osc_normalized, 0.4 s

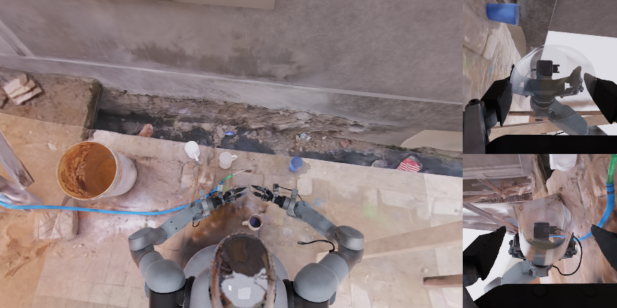R 462 -73 250, 38 92 -7, -8 -4 -100, 92. L 449 -37 252, 39 -92 -1, 9 3 100, 74. Camera 75 22 1609, 40 1 -92, 3 -100 0

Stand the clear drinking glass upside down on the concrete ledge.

[0.027, 0.063, -0.005, 0.000, 0.000, 0.000, -0.91, 0.000, 0.000, 0.000, 0.000, 0.000, 0.000, 0.27]
